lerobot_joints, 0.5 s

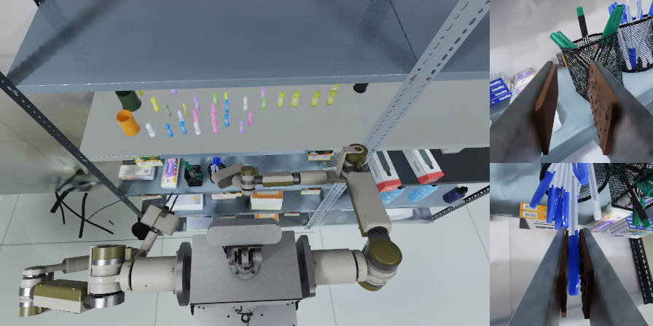R joints -19 86 -94 24 68 -102, 496 88 190, 68 39 -63, -43 90 10, 6. L joints 72 27 -98 101 62 -134, 398 315 93, 91 -40 -1, -39 -87 -30, 21. Camera -111 4 1361, 47 -2 -88, -4 -100 0
{"right_j1.pos": -18.5, "right_j2.pos": 85.8, "right_j3.pos": -94.5, "right_j4.pos": 24.2, "right_j5.pos": 67.6, "right_j6.pos": -102.5, "right_grip.pos": 8, "left_j1.pos": 72.0, "left_j2.pos": 26.9, "left_j3.pos": -97.9, "left_j4.pos": 101.0, "left_j5.pos": 62.2, "left_j6.pos": -134.1, "left_grip.pos": 25}

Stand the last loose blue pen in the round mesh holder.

{"right_j1.pos": -18.8, "right_j2.pos": 87.4, "right_j3.pos": -84.9, "right_j4.pos": 34.2, "right_j5.pos": 61.3, "right_j6.pos": -108.6, "right_grip.pos": 0, "left_j1.pos": 72.0, "left_j2.pos": 26.9, "left_j3.pos": -97.9, "left_j4.pos": 101.0, "left_j5.pos": 62.2, "left_j6.pos": -134.1, "left_grip.pos": 25}
